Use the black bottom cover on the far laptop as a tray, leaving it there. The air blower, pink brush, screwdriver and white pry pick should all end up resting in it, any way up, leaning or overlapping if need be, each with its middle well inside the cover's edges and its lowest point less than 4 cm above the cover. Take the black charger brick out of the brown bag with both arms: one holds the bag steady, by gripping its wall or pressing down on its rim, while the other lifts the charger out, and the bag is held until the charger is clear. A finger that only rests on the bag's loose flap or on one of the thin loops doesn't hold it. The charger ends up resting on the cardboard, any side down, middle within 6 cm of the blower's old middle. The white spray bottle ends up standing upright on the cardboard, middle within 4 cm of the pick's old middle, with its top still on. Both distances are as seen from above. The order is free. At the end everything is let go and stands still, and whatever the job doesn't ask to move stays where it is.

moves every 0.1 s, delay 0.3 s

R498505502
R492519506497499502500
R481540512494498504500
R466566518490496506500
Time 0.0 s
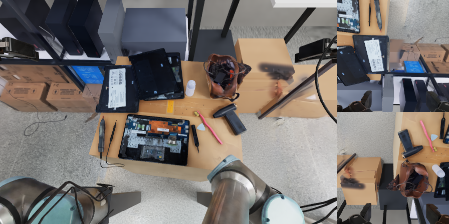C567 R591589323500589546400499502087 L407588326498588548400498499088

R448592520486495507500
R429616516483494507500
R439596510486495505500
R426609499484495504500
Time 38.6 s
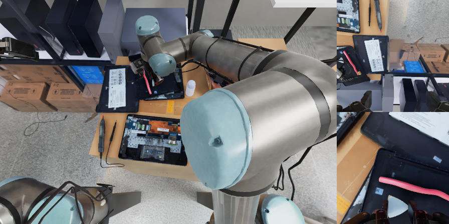C567 R483679367500600500447500585035 L407588326498588548400498499088

hold
hold
hold
hold
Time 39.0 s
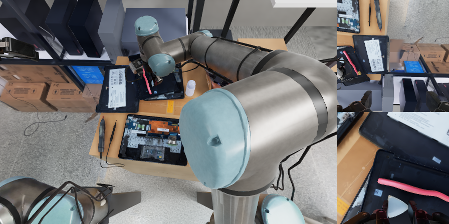C567 R483680367500600500447500585035 L407588326498588548400498499088

R501503500
R501507500
R501510500
R500512500
R500512500
R500512500
R500510500
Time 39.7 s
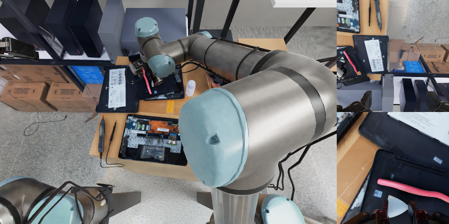C567 R483681367500600500447500585035 L407588326498588548400498499088

R500509500
R500506500500500500516
R500504500500500500516
R500503500500500500516
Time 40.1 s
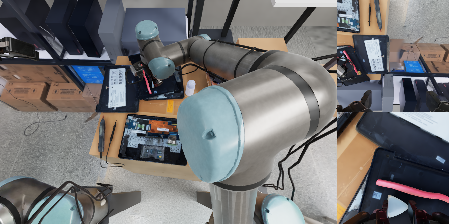C567 R483684367500600500447500585035 L407588326498588548400498499088

R500501500500500500516
R500498500500500500512
R500495500
R501489500500500500511
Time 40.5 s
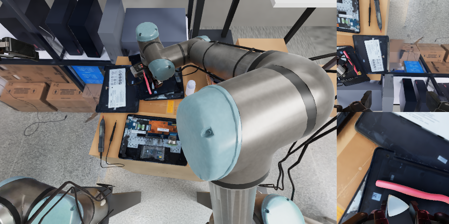C567 R483685367500600500447500585051 L407588326498588548400498499088

R500484500500500500511
R500478501500500500511
R500475501500500500511
R500474501
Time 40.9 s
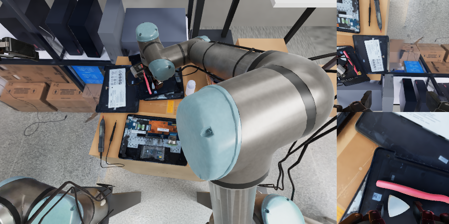C567 R483685367500600500447500585051 L407588326498588548400498499088

R500473501
R500473501
R500473501
R500473501
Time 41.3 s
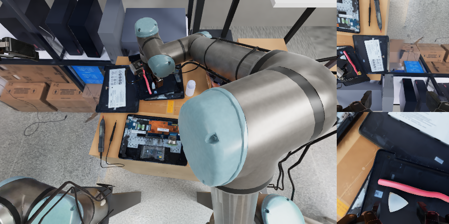C567 R483680367500600499447501585062 L407588326498588548400498499088

R500473501
R500479501
R500484501
R500489501
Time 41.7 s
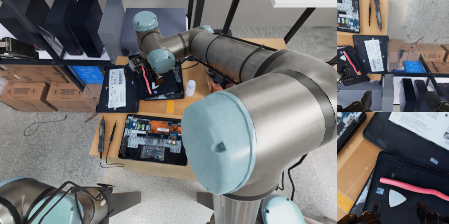C567 R483674367500600499447501585062 L407588326498588548400498499088

R500493501
R500495501
R500497501
hold
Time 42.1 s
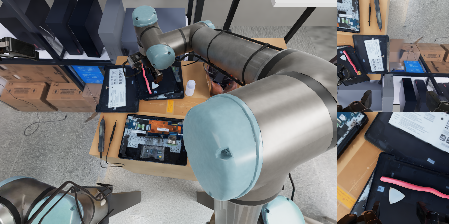C567 R483671367500600499447501585062 L407588326498588548400498499088

hold
hold
R501502500
hold
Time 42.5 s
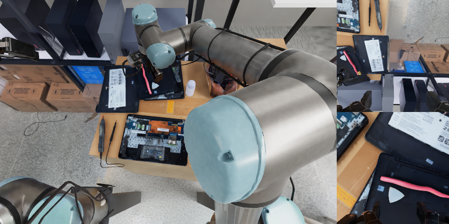C567 R483670367500600500447500585062 L407588326498588548400498499088

hold
R500502499
hold
R529493499500501500500
R592478491500502500500
R649466476500504500500
R635469477500504500500
R602477479
R584484475
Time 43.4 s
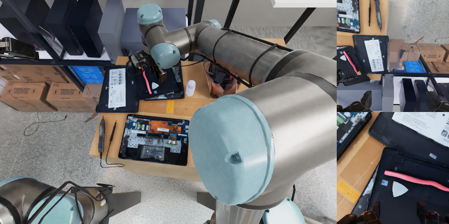C567 R495667366500600500448501585062 L407588326498588548400498499088

R555490482
R537493487
R521495492
R510497496
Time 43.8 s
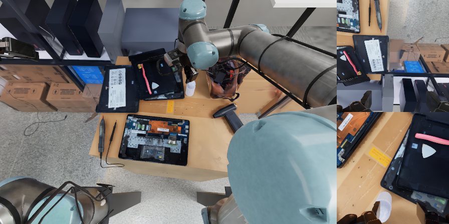C567 R522662361500600499450501587062 L407588326498588548400498499088

R505498498
R502499500
hold
hold
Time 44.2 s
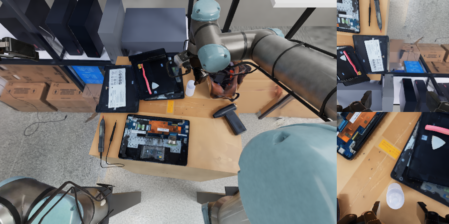C567 R527661359500600499450501587062 L407588326498588548400498499088

R498500501
R498500501
R498500501
hold
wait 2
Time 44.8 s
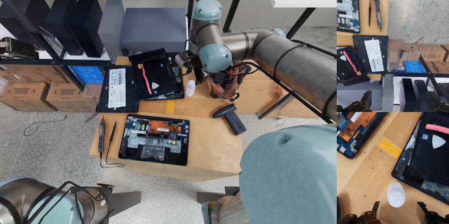C567 R527660359500600500450500587062 L407588326498588548400498499088

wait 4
R500505498
R500511497
R500517497
R500520498
R500522499
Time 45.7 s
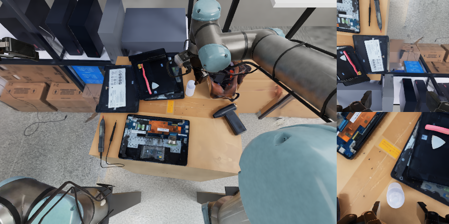C567 R527661359500600499450501587062 L407588326498588548400498499088

R500523499
R500524499
R500524500
R500524500
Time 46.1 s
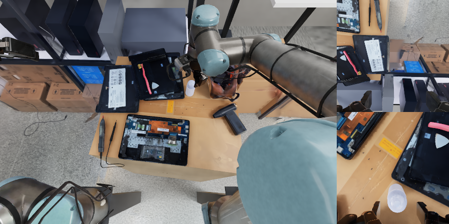C567 R527666358500600499450501587062 L407588326498588548400498499088

R500524500
R500518500
R500517500
R500516500
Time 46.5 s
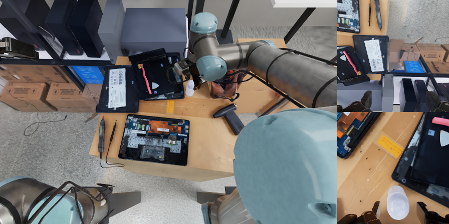C567 R527672358500600499450501587062 L407588326498588548400498499088

R500515500
R500515500
R500514500
R500511500
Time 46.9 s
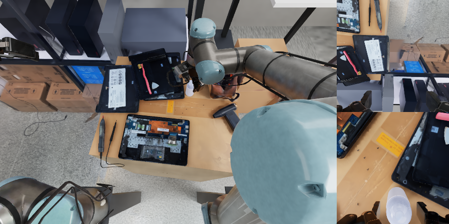C567 R527676358500600499450501587062 L407588326498588548400498499088

R500508500
R500506500
R500504500501500500460
R500502500501500500460
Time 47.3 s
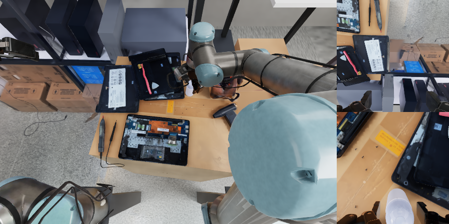C567 R527679358500600499450501587062 L407588326498588548400498499088

R500501500500500500460
hold
R500500500500500500471
R500500500500500500480
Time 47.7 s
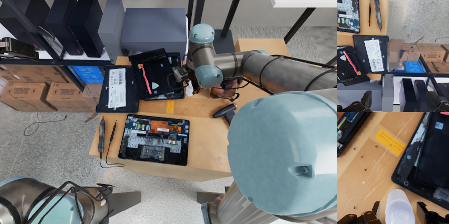C567 R527680358500600500450500587050 L407588326498588548400498499088

R500498500500500500480
R500496500500500500480
R500490500
R500484500
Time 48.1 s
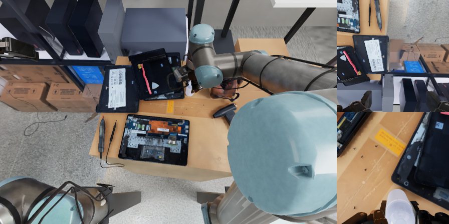C567 R527680358500600500450500587041 L407588326498588548400498499088

R500479501
R500476501
R500481501
R500486501
R500491501
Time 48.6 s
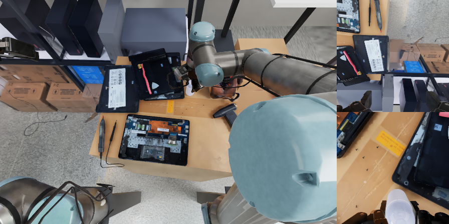C567 R527677358500600499450501587041 L407588326498588548400498499088

R500494501
R500496501
R500498500
hold
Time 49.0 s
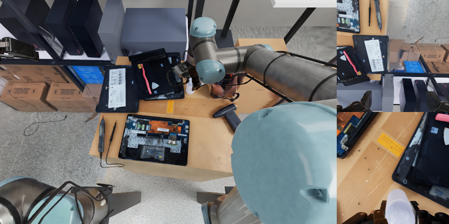C567 R527673358500600499450501587041 L407588326498588548400498499088

hold
hold
R503500490
R511496465
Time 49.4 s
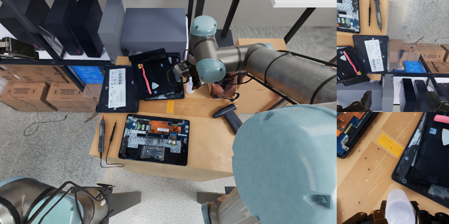C567 R527673358500600500450500587041 L407588326498588548400498499088

R520493431
R529494398
R533500375
R526503398
R523509401
R517511422
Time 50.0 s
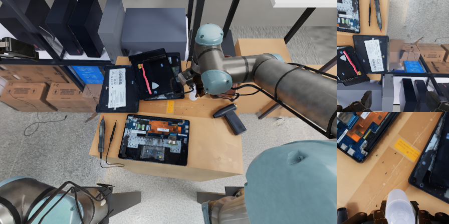C567 R532671340500600500450500587041 L407588326498588548400498499088

R511510445
R507507465
R504504481
R502502491
